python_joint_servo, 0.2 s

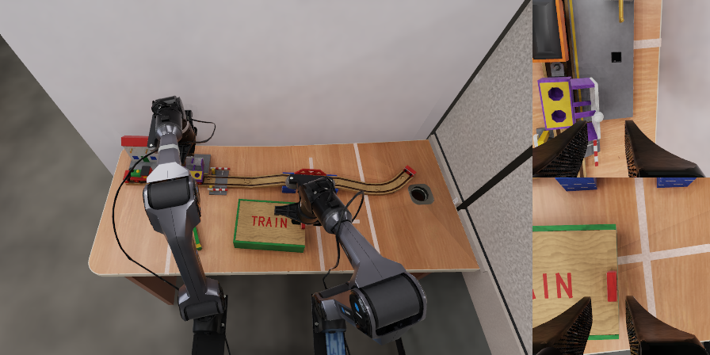R joints 17 71 -42 -4 57 26, 212 -100 110, 17 -1 -99, -9 -100 0, 27. L joints 12 116 -100 -4 69 -75, 444 231 120, 18 -2 -98, 98 -6 18, 30. Camera -130 13 921, 50 -1 -86, -2 -100 0
right.servo_j([0.299, 1.242, -0.740, -0.074, 0.989, 0.448])
right.gripper.move(0.027)
left.servo_j([0.209, 2.027, -1.745, -0.065, 1.209, -1.304])
left.gripper.move(0.030)

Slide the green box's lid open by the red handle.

right.servo_j([0.293, 1.270, -0.712, -0.074, 0.931, 0.445])
right.gripper.move(0.026)
